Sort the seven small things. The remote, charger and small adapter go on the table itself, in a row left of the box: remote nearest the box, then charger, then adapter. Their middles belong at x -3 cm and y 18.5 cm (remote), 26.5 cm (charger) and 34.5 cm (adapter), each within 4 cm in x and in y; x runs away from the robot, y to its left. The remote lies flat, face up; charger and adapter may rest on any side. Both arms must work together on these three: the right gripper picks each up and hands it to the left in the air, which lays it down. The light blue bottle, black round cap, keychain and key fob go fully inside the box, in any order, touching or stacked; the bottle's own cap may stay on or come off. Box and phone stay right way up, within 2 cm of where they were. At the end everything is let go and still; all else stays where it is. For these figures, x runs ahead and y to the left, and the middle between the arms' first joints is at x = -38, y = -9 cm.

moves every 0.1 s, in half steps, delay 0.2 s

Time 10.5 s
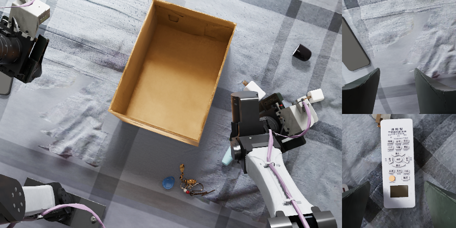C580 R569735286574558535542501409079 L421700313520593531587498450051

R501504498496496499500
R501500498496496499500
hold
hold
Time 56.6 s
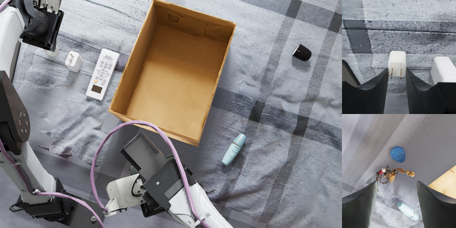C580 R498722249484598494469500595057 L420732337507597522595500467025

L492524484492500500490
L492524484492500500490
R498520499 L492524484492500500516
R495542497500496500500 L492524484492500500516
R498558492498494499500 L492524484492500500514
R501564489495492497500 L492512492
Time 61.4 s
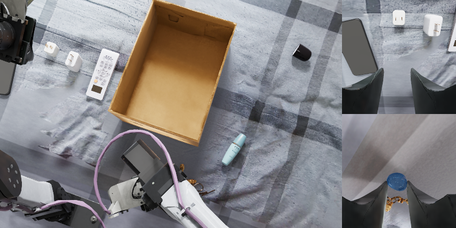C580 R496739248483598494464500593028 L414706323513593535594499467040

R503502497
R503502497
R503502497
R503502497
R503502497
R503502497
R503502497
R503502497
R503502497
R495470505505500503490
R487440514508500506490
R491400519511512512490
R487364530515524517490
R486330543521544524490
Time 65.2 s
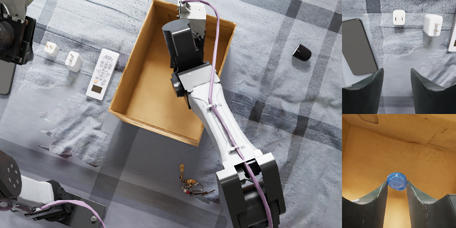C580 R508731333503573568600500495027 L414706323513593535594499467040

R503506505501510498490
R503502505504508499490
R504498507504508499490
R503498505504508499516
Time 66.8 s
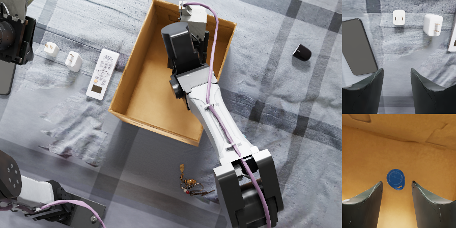C580 R509734333507572569600499491042 L414706323513593535594499467040

R499496502
hold
hold
hold
hold
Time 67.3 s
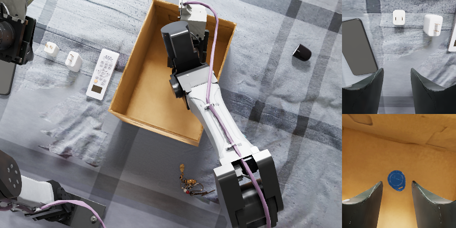C580 R509733333507572569600499491042 L414706323513593535594499467040

R497454505504500501500
R495406512509500504500
R497366505508502506500
R498340494508504506500
R505326465503510510500
R512318443500516515500
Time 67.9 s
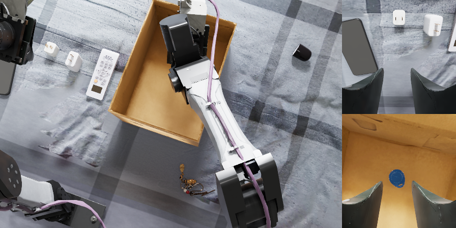C580 R509726333508574567600498491042 L414706323513593535594499467040

R535352404490524517514
R555394378482530519514
R569432362476534521508
R574462350473536522500
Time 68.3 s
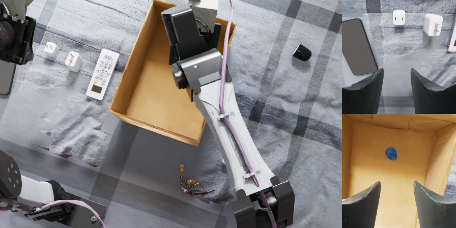C580 R512705321510580559599499484052 L414706323513593535594499467040

R581486351470538520500
R578496347468538521500
R574504348470536520500
R571512347470536520500
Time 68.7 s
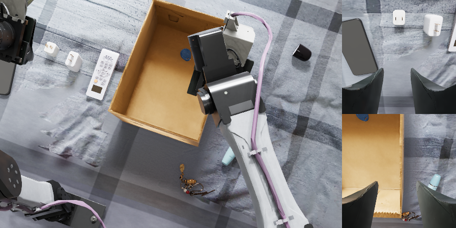C580 R524699297513590542594502467055 L414706323513593535594499467040

R559528363475532517500
R546544376479528516500
R521580414480520511500
R503608450479516508500
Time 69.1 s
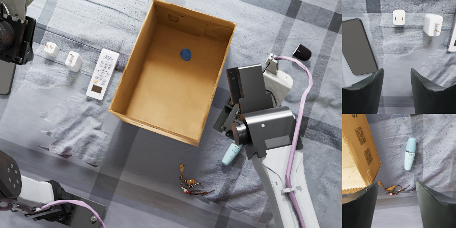C580 R536702275513596525587501450055 L414706323513593535594499467040

R497602474483510505500
R501588481484508502500
R504554482490504503500
R503528481492504502500
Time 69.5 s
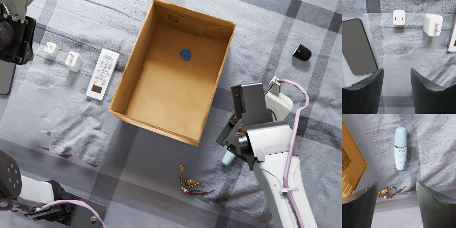C580 R537716269512598518583500444055 L414706323513593535594499467040

R505516480494504502500
R505514480494504502500
R505514480494502502500
R505514480494502502500
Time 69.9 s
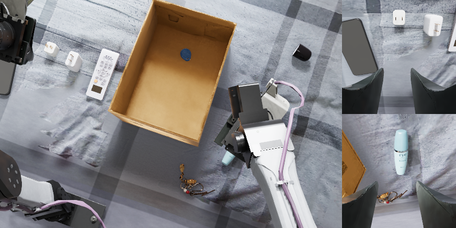C580 R537720269512598516583500444055 L414706323513593535594499467040

R504508484
R502502493
hold
hold
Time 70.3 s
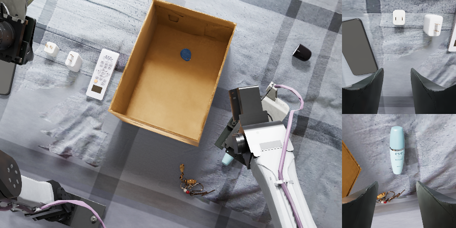C580 R537722267512598513582498443055 L414706323513593535594499467040

hold
R500496500
R500496500
R500496500
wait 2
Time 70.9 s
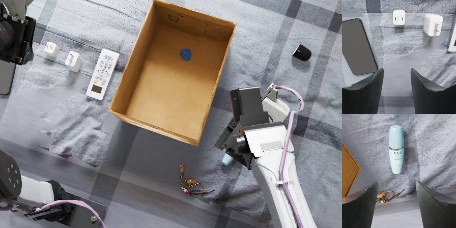C580 R537722267511598513582498443055 L414706323513593535594499467040

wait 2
R501520502
R501540504
R502554501
R504562499494502500500
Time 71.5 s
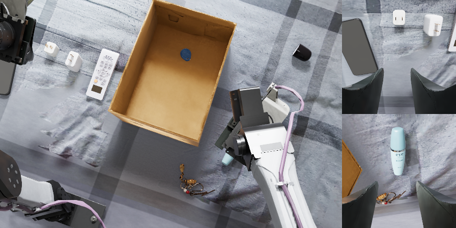C580 R537723268511598516582500443055 L414706323513593535594499467040

R503562497491502498500
R504560493489500499500
R502550493491500498500
R503542495491500498500
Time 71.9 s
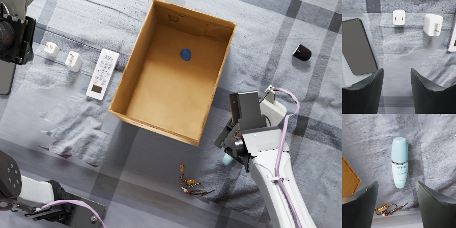C580 R537730269511598517582501442055 L414706323513593535594499467040

R502538493491500498500
R502534493493500498500
R502528493493500498500
R502522493493500498500
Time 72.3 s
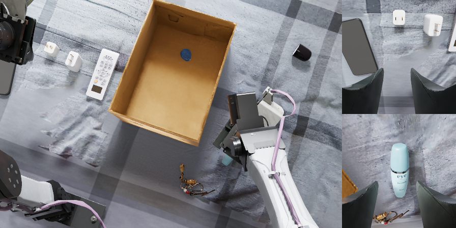C580 R537734269511598517581501442055 L414706323513593535594499467040

R502520493493500498500
R502520493491500498500
R502518493493500498500
R503518495493500498500
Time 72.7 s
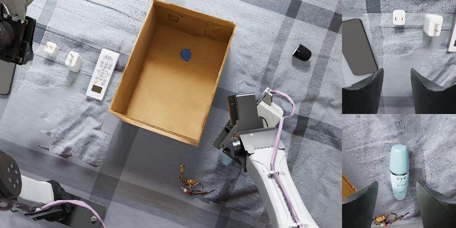C580 R537735269511598517581501442055 L414706323513593535594499467040

R501512496
R501508498
hold
hold
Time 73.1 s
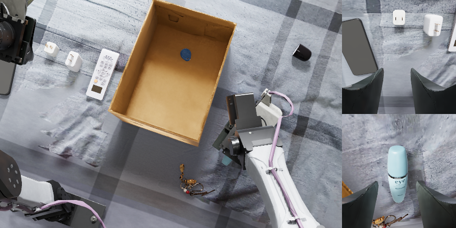C580 R537737268511598514581499442055 L414706323513593535594499467040

hold
R502500499500498500460
R502500499500498500460
R500500500500500500461
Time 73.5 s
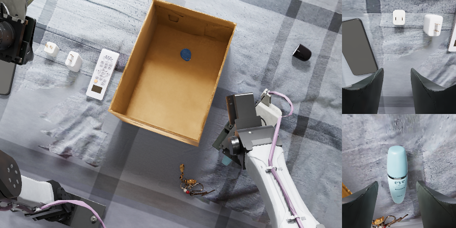C580 R537738268511598514581499442047 L414706323513593535594499467040

R500500500500500500476
R500500500500500500477
R500498500500500500477
R500498500
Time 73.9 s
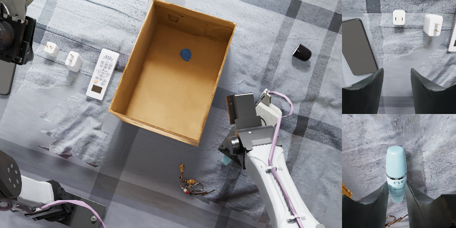C580 R537738268511598514581499442024 L414706323513593535594499467040

R501500502
R501498502
R500500500
R499466513506500500490
R498434523511500501490
R495394520515496500490
R491362521523490500490
R486332518526484497490
R484320519528478495490
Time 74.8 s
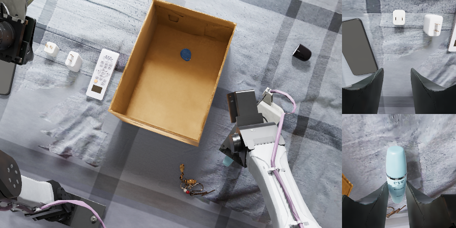C580 R538731267512599512581497442024 L414706323513593535594499467040

R461346541523472494490
R444376562519470495490
R424418588517468493490
R413452601514468492490
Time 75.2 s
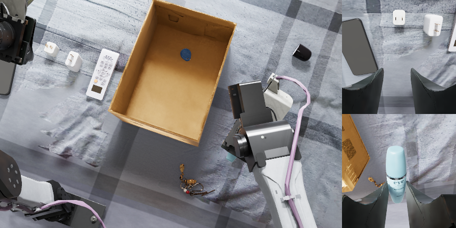C580 R534706270512597521586500449024 L414706323513593535594499467040

R406478614516466492490
R403488620519466493490
R408510621519466493490
R410526621519466493490
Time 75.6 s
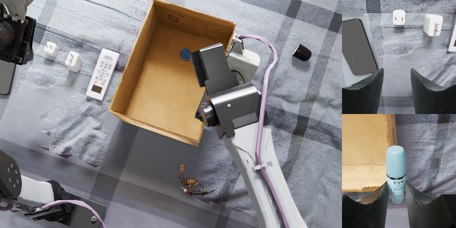C580 R520699288510595530593501464024 L414706323513593535594499467040

R419558610519468493490
R429582599516468492490
R456602559508472490490
R473610532502476491490
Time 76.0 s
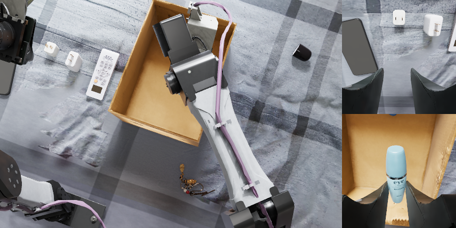C580 R506709308507591540598502479024 L414706323513593535594499467040

R491592506498482492490
R499580498495488495490
R499562496495492497490
R495548497498494499490
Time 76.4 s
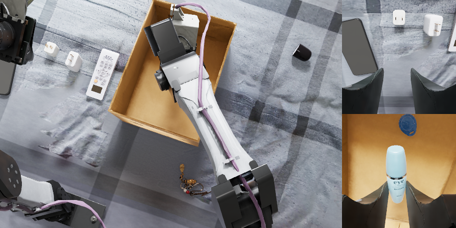C580 R502726315505590543599500488024 L414706323513593535594499467040

R493536496498494501490
R495530495498494499490
R495522495496494499490
R493516496498494501490
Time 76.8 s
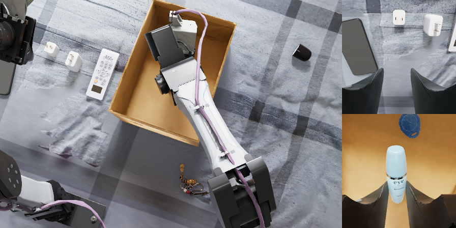C580 R502732315506590543599499489024 L414706323513593535594499467040

R493510496
R493506496
R493502496498494501516
R491500496498494501516
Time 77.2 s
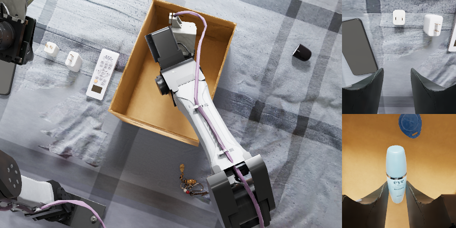C580 R502735315506590542599499489024 L414706323513593535594499467040

R491500498498496501514
R494500500
hold
hold
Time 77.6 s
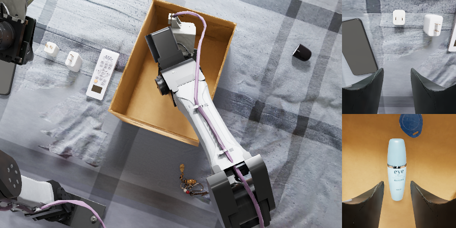C580 R502735315505591542600499490038 L414706323513593535594499467040

R497498503
R497496505
R497494505
R499496502
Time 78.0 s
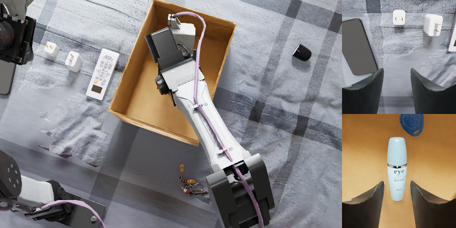C580 R502735314505591541600499491038 L414706323513593535594499467040

hold
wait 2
R497460505505500503500
R495418512510500506500
R504376514512498505500
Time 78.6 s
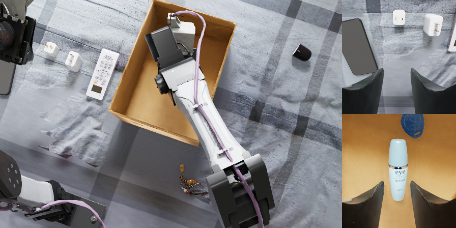C580 R502735315505591541600499491038 L414706323513593535594499467040

R515344510510496508500
R532344502504486509500
R544350501501476510500
R581366500499464513528
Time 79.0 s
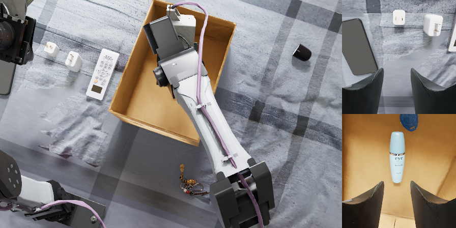C580 R503722313504592538600498493038 L414706323513593535594499467040

R601382507500456516528
R626422500501448518516
R635446504506442523500
R636480506512436524500
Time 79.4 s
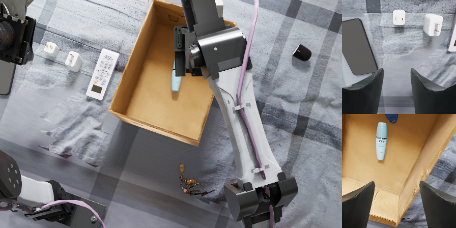C580 R517701313494594535600504506066 L414706323513593535594499467040

R631486509521432525500
R624508515530432527500
R621524520536432528500
R618538517542438524500
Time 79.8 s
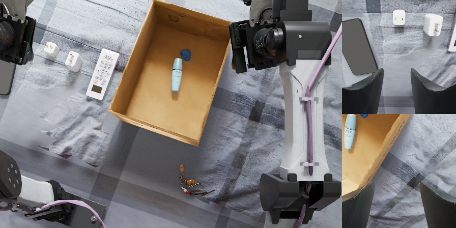C580 R544701316475591534594515529066 L414706323513593535594499467040

R618544523548442525500
R619548527553446519500
R622544538562450515500
R603552539557458512500
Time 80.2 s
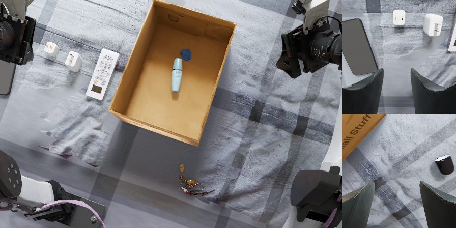C580 R569707320457579543583516554066 L414706323513593535594499467040

R582558536553462511500
R545546531539472508500
R521530525527480507500
R499502521520486505500
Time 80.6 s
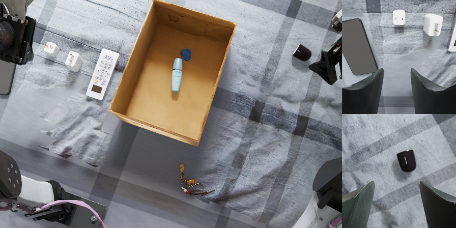C580 R589719325445566551572506569066 L414706323513593535594499467040

R493484514516492504500
R493484506510496506500
R494486502505498505500
R494488502505498505500
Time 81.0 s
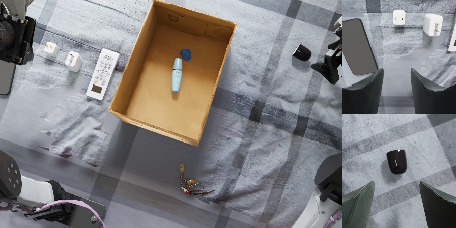C580 R591723327441562553568501574066 L414706323513593535594499467040

R494488502505498505500
R494488502
R495492497
R497492497
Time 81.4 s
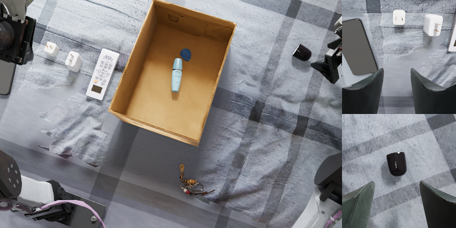C580 R591722328440560553567501574066 L414706323513593535594499467040

R499490498
R501486502
R501484502
R501484502
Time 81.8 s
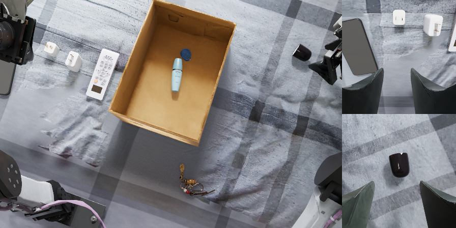C580 R590723328439559553567503574066 L414706323513593535594499467040

R502486501
R502490499
hold
hold
hold
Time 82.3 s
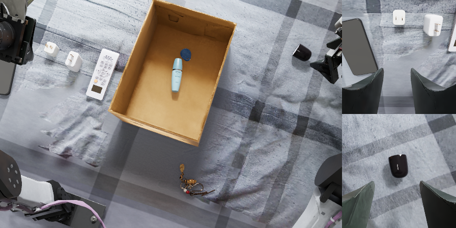C580 R590721328439559554567501574066 L414706323513593535594499467040

R487496507499496482500
R477492516499492465500
R475508517495488448500
R473530513490486437500
R490550509486488440500
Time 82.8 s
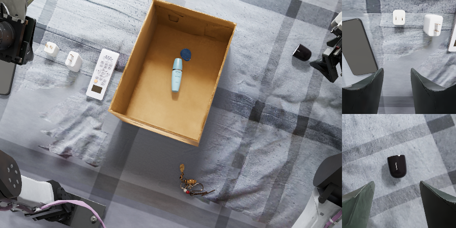C580 R589720329443563553565495576066 L414706323513593535594499467040

R509560502483492444500
R519566503488498462500
R520572505490502476500
R514570498488504487500
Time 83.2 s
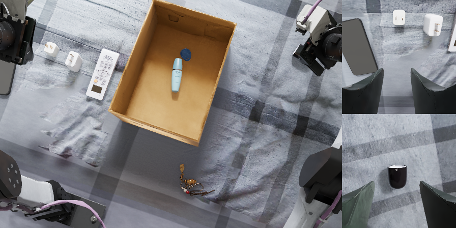C580 R583723332458578547555481581066 L414706323513593535594499467040

R506564500490502492500
R498564499489502497500
R494566500489500499500
R494566493487502499500
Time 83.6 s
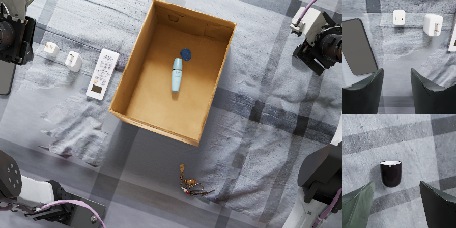C580 R586727333464580547554476581066 L414706323513593535594499467040

R496562493487502499500
R496560491487502499500
R496552493487502499500
R496550491487502499500
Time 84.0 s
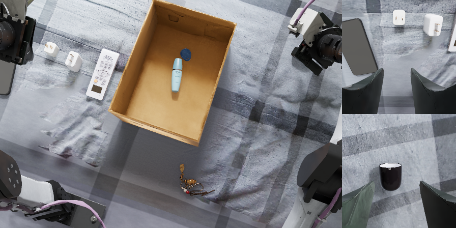C580 R585729334465581547553476581066 L414706323513593535594499467040

R496548493487502499500
R496546493490502501500
R498538494490502501500
R500520494494502502500
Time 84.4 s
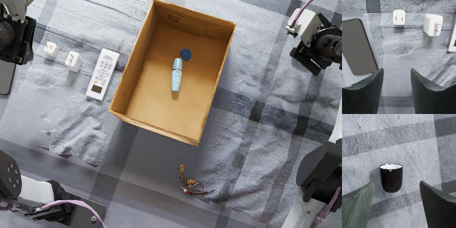C580 R585731334465582546553477581066 L414706323513593535594499467040

R502504499
R501492504
R501492502
R501490502
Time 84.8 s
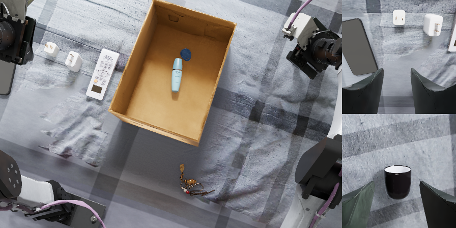C580 R585736333465583543554480582066 L414706323513593535594499467040

R501490502
R501492502
R501492504
R501492502
R501492502
R501492502
R501492502
R501492502
R501492502
R501492502
R501492502
R501492502
R501492502502500499460
R501494502502500499460
R500496500502500499460
